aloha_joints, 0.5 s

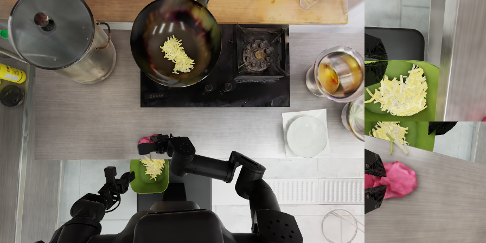R joints -20 -15 76 -103 20 59 44, 200 117 43, -6 42 -91, 99 14 -1, 16. L joints 46 42 -23 -96 53 12 6, 18 245 -80, 24 -29 -93, 0 -96 30, 2. Camera 299 0 1095, 1 -4 -100, 0 -100 4
[0.796, 0.737, -0.397, -1.675, 0.919, 0.212, 0.103, 0.02, -0.354, -0.255, 1.330, -1.798, 0.351, 1.025, 0.769, 0.17]

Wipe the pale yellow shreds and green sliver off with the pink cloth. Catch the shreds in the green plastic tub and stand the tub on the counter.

[0.796, 0.737, -0.397, -1.675, 0.919, 0.212, 0.103, 0.00, -0.257, -0.236, 1.399, -1.870, 0.410, 1.108, 0.714, 0.00]
